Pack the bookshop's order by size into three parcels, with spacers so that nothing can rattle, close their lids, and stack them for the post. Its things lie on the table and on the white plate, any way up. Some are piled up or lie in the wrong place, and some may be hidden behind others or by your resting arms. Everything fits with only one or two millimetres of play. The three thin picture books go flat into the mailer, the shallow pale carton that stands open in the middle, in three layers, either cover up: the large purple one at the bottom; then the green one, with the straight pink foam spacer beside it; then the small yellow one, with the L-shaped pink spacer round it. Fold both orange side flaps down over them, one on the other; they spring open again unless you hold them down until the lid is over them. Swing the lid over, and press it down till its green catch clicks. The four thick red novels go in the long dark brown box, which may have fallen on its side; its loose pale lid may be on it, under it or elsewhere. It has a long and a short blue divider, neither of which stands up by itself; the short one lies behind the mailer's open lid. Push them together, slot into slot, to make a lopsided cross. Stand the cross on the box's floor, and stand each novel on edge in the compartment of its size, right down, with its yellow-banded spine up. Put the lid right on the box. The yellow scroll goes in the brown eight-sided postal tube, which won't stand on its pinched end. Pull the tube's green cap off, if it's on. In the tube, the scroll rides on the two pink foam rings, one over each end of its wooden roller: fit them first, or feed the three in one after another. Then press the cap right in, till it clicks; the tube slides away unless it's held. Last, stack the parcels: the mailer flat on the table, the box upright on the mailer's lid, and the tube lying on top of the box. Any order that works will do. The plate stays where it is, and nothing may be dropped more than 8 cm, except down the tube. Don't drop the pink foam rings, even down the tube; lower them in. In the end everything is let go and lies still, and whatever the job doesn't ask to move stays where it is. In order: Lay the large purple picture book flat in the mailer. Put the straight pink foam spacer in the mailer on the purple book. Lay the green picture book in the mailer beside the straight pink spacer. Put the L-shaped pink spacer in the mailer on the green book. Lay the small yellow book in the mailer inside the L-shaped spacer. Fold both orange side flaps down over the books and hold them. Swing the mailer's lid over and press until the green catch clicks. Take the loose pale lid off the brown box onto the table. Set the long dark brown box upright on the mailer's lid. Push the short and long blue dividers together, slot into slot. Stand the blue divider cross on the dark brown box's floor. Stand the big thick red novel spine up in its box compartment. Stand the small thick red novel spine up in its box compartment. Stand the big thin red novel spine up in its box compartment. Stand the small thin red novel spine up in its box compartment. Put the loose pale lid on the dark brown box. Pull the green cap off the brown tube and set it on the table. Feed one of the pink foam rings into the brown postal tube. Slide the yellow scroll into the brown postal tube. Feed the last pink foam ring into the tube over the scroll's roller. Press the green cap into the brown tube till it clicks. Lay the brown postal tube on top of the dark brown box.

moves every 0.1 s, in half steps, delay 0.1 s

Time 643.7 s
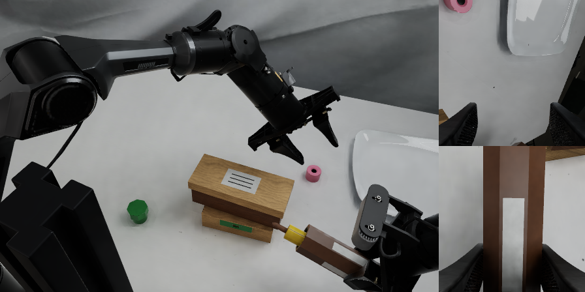C545 R549626313458589520544500590042 L542615360566573481575434506058

L504522543444448510500
L504522543444450510500
L502526542444450510500
L499528540445450512500
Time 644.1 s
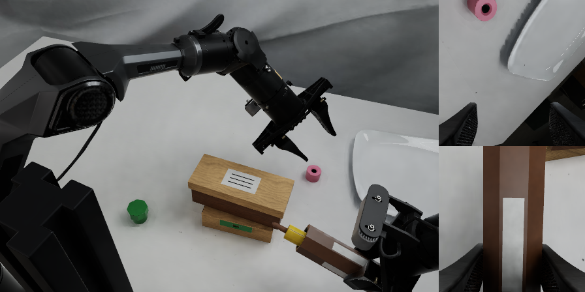C545 R549626313458589520544500590042 L544619367568571482570445546058

L499534540445452512500
L499538540445452512500
L496554539443454513500
L496568537444454515500
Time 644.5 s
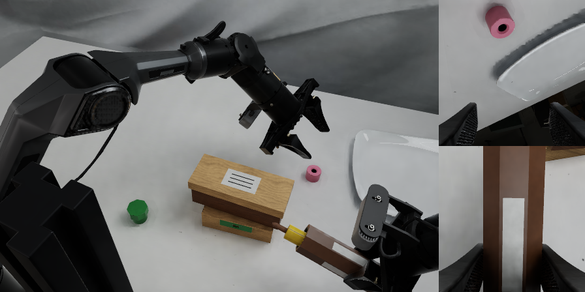C545 R549626313458589520544500590042 L545625374569570481555467577058

L493574530450462515500
L493576522456470515500
L492556513468480511500
L492538507477486506500
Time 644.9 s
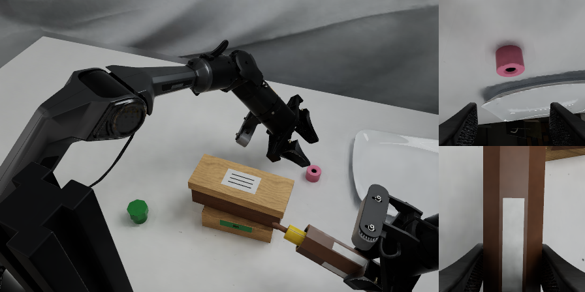C545 R549626313458589520544500590042 L545638378567571479538491592058

L491516503486494503500
L492502503492498501500
L492498503494500500500
L492498501
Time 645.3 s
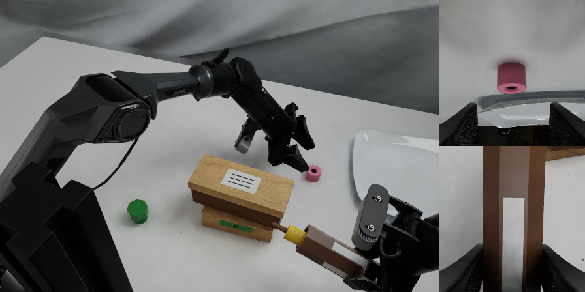C545 R549626313458589520544500590042 L545641379567571478534497594058

L492500501
L491500499
L494500500
L496500499
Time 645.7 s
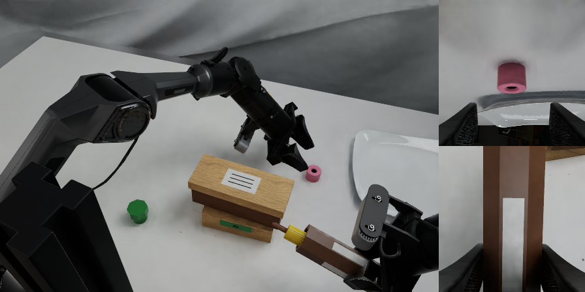C545 R549626313458589520544500590042 L544641379567571477534499594058

hold
hold
hold
L518518492
L537534485
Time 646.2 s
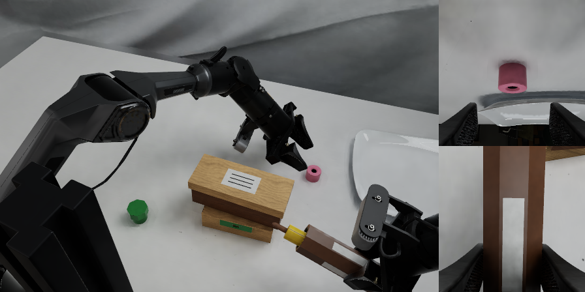C545 R549626313458589520544500590042 L544641379567570476534500594058

L541540484
L542536479502502499500
L531524485
L521510495
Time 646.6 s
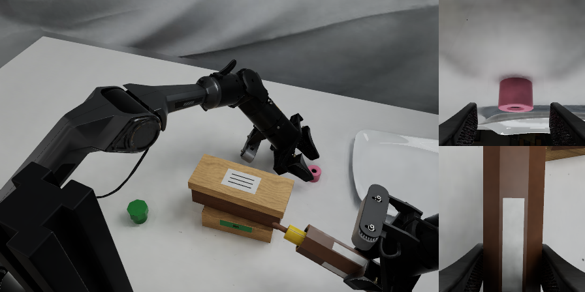C545 R549626313458589520544500590042 L548647377566570474535502594058

L513502502
L510498503
L509498501
L509500501
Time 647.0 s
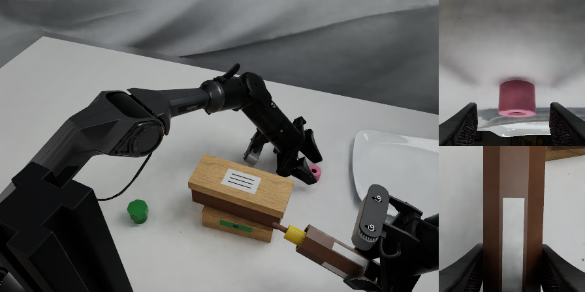C545 R549626313458589520544500590042 L550648376566570474535501594058

L509500501
L506500500
hold
hold
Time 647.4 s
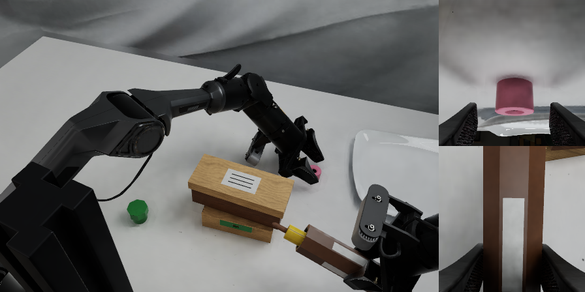C545 R549626313458589520544500590042 L551648376567570475535500594058

hold
hold
hold
L498500501501500502461
L498500501501500502461
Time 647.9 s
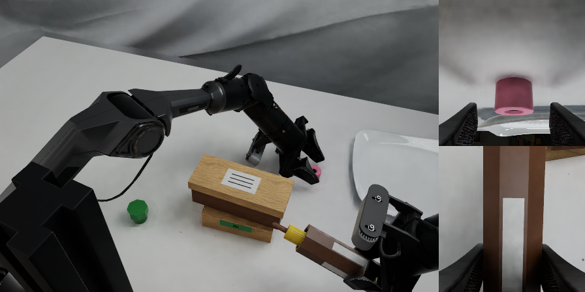C545 R549626313458589520544500590042 L551648376567570476534500594052

L500500500500500500474
L500498500500500500490
L500498500500500500490
L500498500500500500490
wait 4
L499484498
L497470499
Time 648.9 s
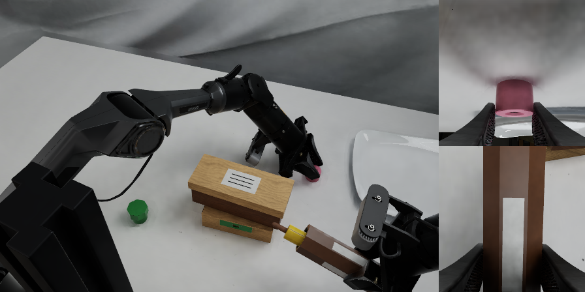C545 R549626313458589520544500590042 L551648377566571476534500594030

L499426503504502494490
L501386504509502489490
L497366497520510485490
L494362489528516482490
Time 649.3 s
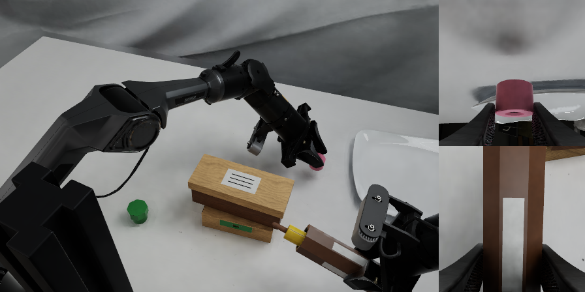C545 R549626313458589520544500590042 L551637377569569479534495594030

L486392477539530485490
L481420470548540486490
L477446463553548488490
L477458463554550490490
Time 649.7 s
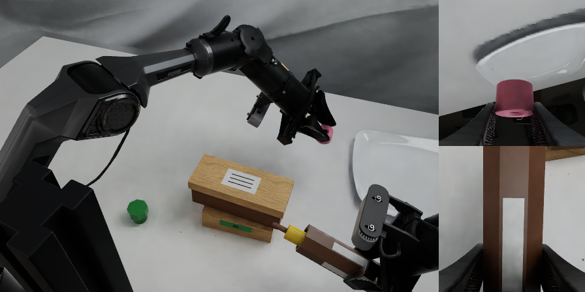C545 R549626313458589520544500590042 L550619375572567482546473584030

L477464463554550490490
L477468463554552490490
L476472462554552490490
L475474464556552490490
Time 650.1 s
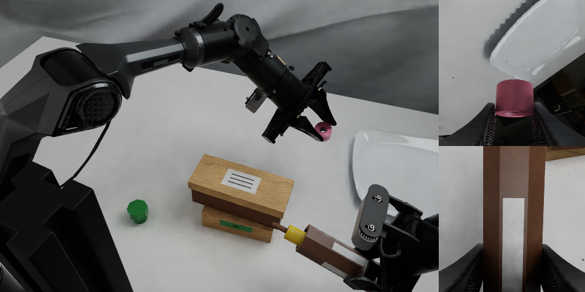C545 R549626313458589520544500590042 L546613369571568481564449558030

L474478462554552490490
L473480465554552490490
L474482467553552488490
L474482467555554488490
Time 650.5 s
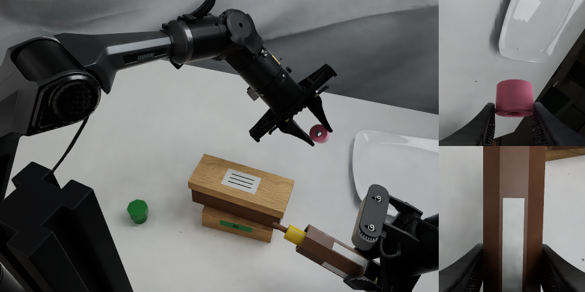C545 R549626313458589520544500590042 L542609363569570480573435521030

L474484467555554488490
L474486467553554488490
L472488467553554488490
L472490467553554488490
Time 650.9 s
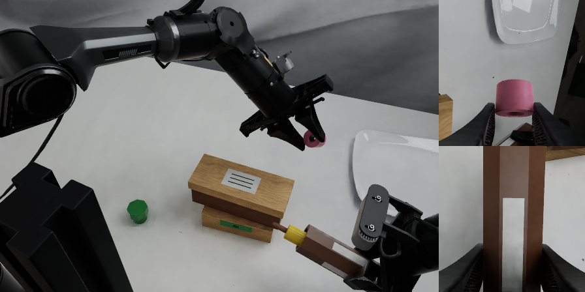C545 R549626313458589520544500590042 L537607357567572479569430481030

L469492466551554487490
L469494466551554487490
L469494466551556487490
L470496468551556487490
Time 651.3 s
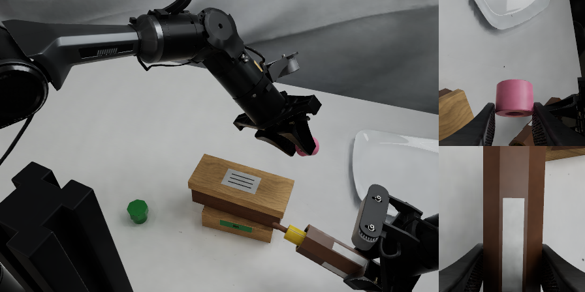C545 R549626313458589520544500590042 L532605351564573477553436445030

L468498467551556487490
L468500467549556488490
L465502465549558488490
L465504465547558488490
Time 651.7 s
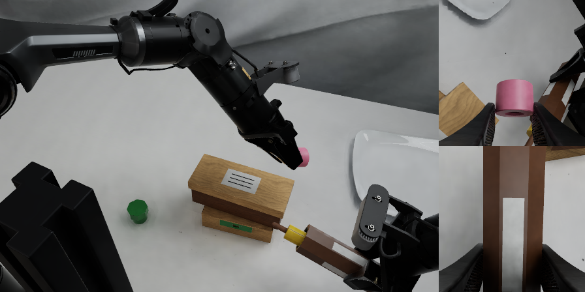C545 R549626313458589520544500590042 L527605345562575476528451417030

L465506465547558488490
L465508465544558487490
L463512466544560487490
L461516467544560487490
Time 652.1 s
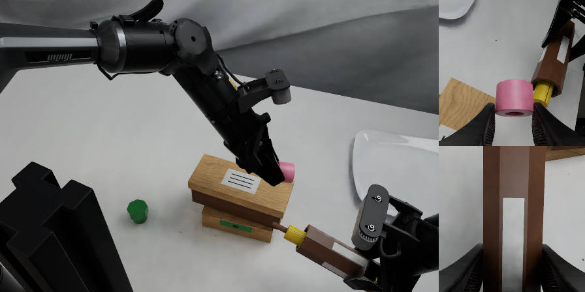C545 R549626313458589520544500590042 L521606339558577475496472404030

L461526467541562490490
L461536465538562493490
L471554476522544501490
L482568485505526509490
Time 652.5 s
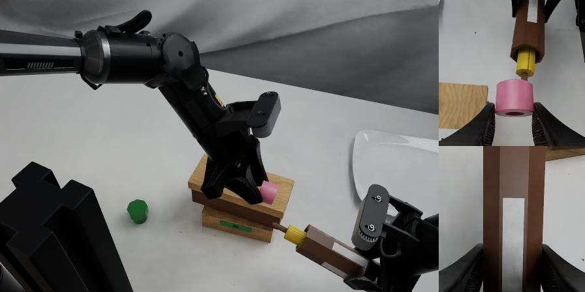C545 R549626313458589520544500590042 L515610333553580472463492407030

L492560494498510511490
L497552497495504510490
L497532499496502506490
L500518500
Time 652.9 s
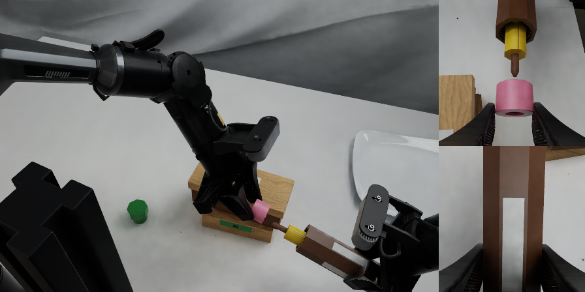C545 R549626313458589520544500590042 L513618332547583469457490410030

L500512500
L500508500
L500508500
L500508500
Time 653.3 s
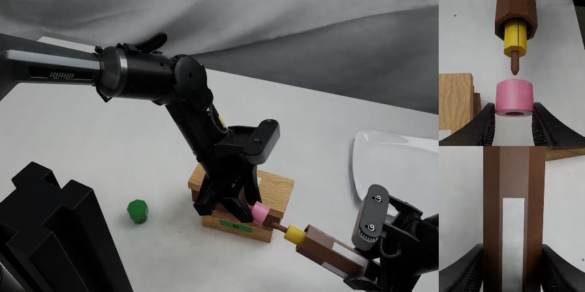C545 R549626313458589520544500590042 L513619332546583468456490411030

L500506500
L499504498
hold
hold
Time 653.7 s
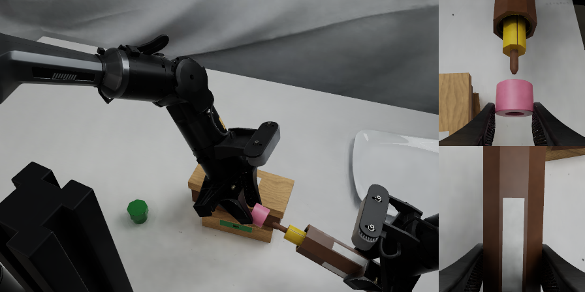C545 R549626313458589520544500590042 L513619331546583467456489411030

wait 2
L504502499
L509502497499500498490
L513504495
L516504492499500496490
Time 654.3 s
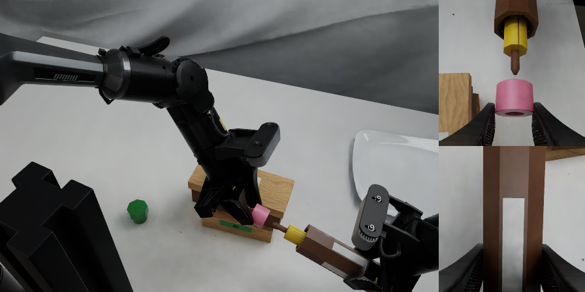C545 R549626313458589520544500590042 L513620331546582467456489411030

L520502491
L522500490
L524500490
L526496489
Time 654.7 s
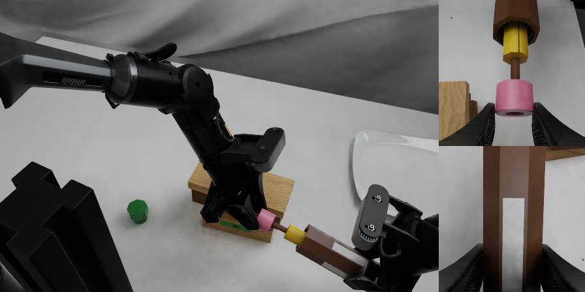C545 R549626313458589520544500590042 L516621330547582467456489411030

L526496489
L526496489
L526496489
L525494487499498503490
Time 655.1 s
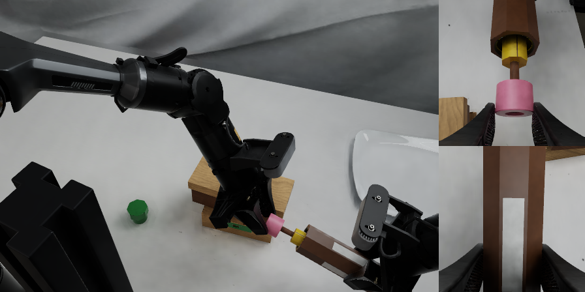C545 R549626313458589520544500590042 L519622328547582467455489411030

L523494488501498504490
L521492488502498506490
L514494493504500505490
L513496494
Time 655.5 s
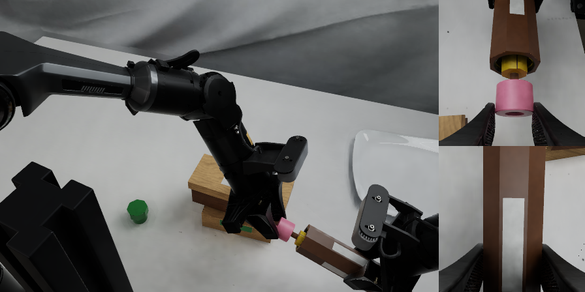C545 R549626313458589520544500590042 L523622326546583467456489411030

L514496493503500503490
L516496492
L518496492
L513494495
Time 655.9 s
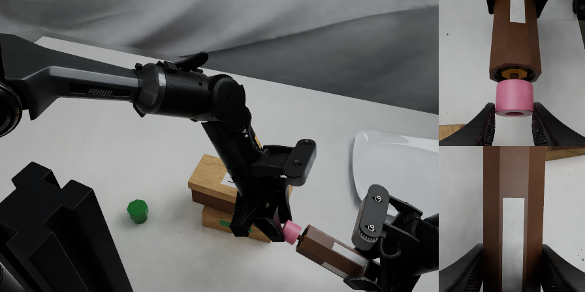C545 R549626313458589520544500590042 L525622325545584468456489411030

L508494497
L504494499
L502494499
L502494499
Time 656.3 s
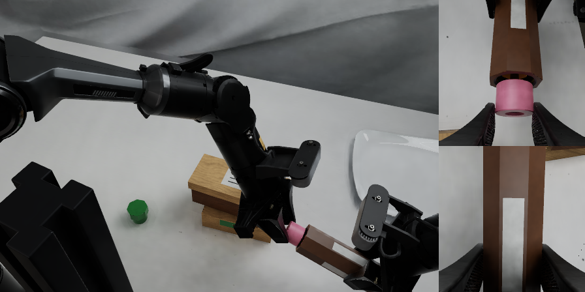C545 R549626313458589520544500590042 L526622325544584468457489411030

L502494499
L502496499
hold
hold
hold
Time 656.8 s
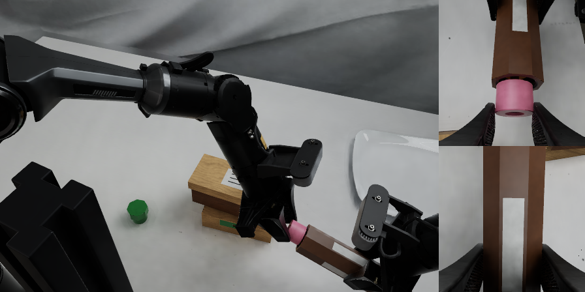C545 R549626313458589520544500590042 L526621325545584469457490410030

hold
L499500498
L499500496
L499500496
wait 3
L501500496
L504502492501502502490
L508502491
L511502494
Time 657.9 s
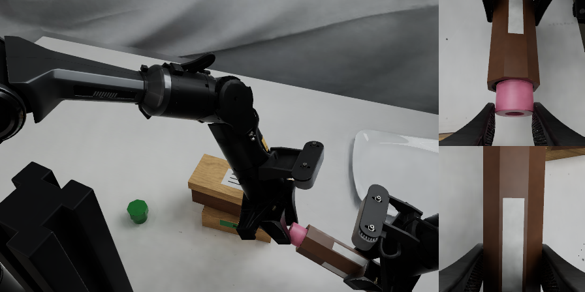C545 R549626313458589520544500590042 L527621324544584469456490411030

L513504494
L513504494
L513502494
L513502494
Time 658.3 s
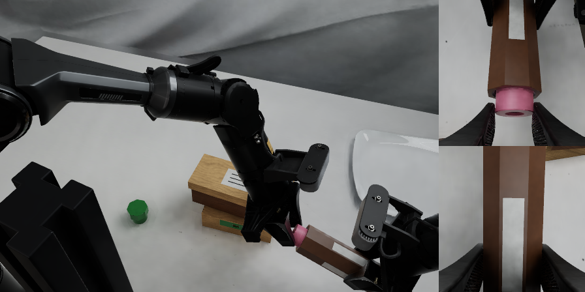C545 R549626313458589520544500590042 L528622324544584469456490411030

L509502495
L505502496
L503500497
L503500497
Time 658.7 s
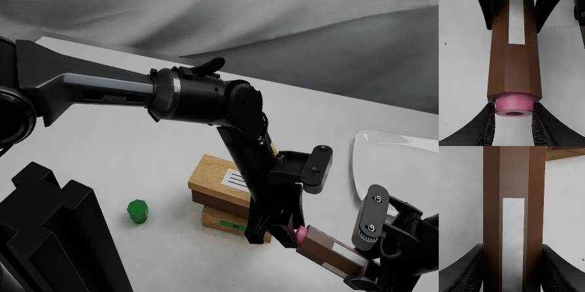C545 R549626313458589520544500590042 L529622323543585469456490411030

L503500497
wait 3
L502500499499498498515
L502500499499498498515
L501500497500500500511
hold
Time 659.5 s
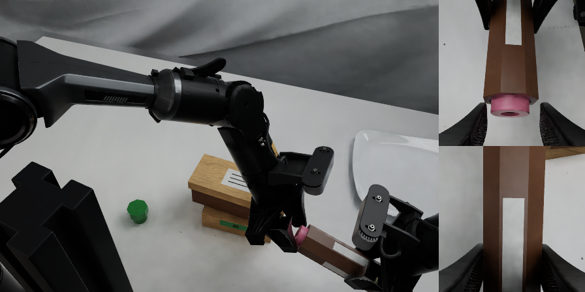C545 R549626314459589521545500589042 L529622323543585469456490411043

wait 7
L488496508
L478492516
L455482528
L435474539504502501500
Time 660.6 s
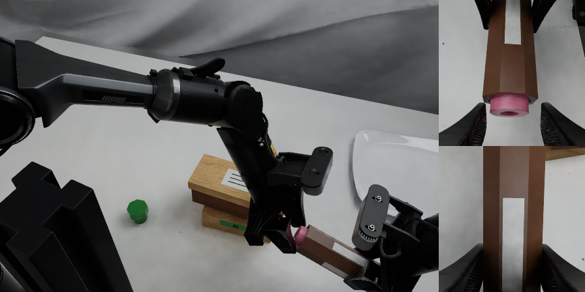C545 R549626313458589520544501590042 L528622323543585469456489411044

L408488546525510506505
L388508543544522512505
L376524544557530519507
L376526551564534520500
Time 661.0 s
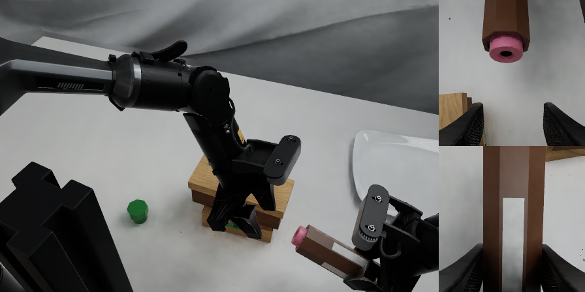C545 R549626313458588520544501590042 L515620328539589478451499413049

L381522555564536520506
L385520554564540520500
L392518554561542519507
L396516554560544520505
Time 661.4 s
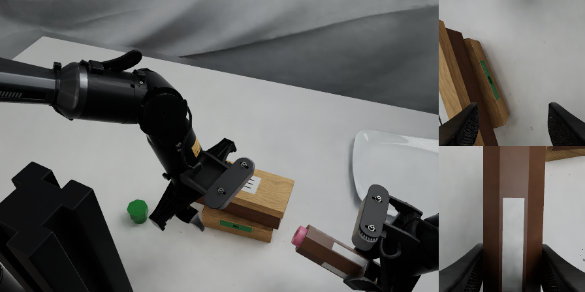C545 R549626313458588520544501590042 L496623335526596502434520428057

L404514552558546520507
L409514548556548523505
L416518544551550525500
L421520542548552528500
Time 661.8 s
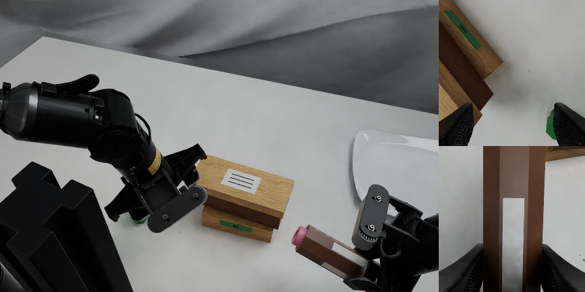C545 R549626313458588520544501590042 L480626341519595525416529454065

L430526537544556529500
L438530530539556533500
L445538523533558535500
L449540517529558536500
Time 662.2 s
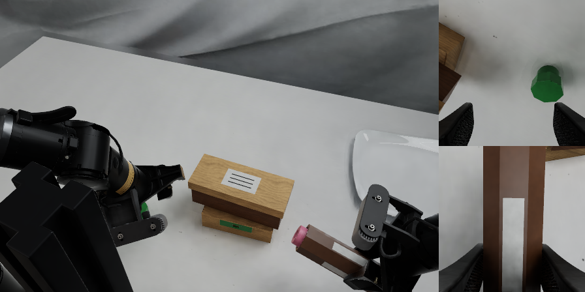C545 R549626313458589520544500590042 L469631345514590541403521487065

L457536510522552533500
L464532506519546530500
L474524505512534523500
L478520503508524516500
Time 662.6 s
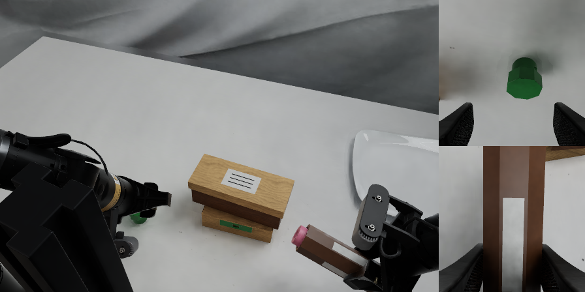C545 R549626313458589520544500590042 L463636346512587548401506514065

L484512503504514511500
L489508504503508508500
L489506504503504508500
L489506504503504508500
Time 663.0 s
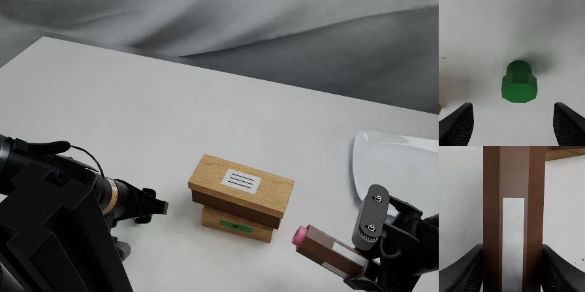C545 R549626313458589520544500590042 L463637346512587549402502521065

L489506504502504506500
L491506503502504506500
L491506503
L492504503
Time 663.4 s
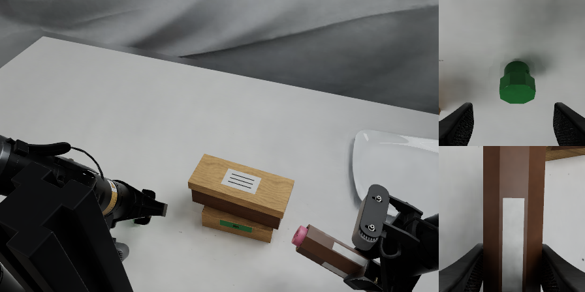C545 R549626313458589520544500590042 L462638346512586549403500523065

L496502501
hold
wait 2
L501520515500498500500
L501540527500496500500
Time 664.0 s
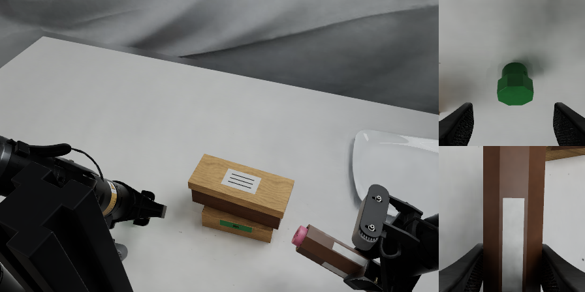C545 R549626313458589520544500590042 L462638346511586549403499524065

L502546531
L505540528
L505526520
L502514512
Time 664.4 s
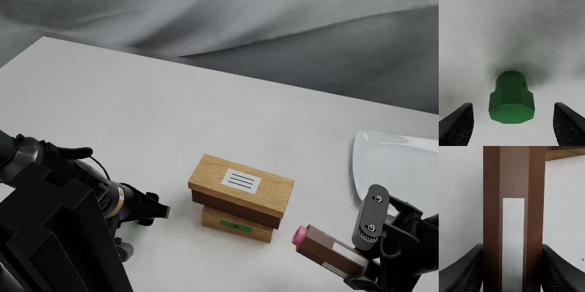C545 R549626313458589520544500590042 L462645351510587549403498523065

L502506506499496498494
L501502502499496498494
hold
hold
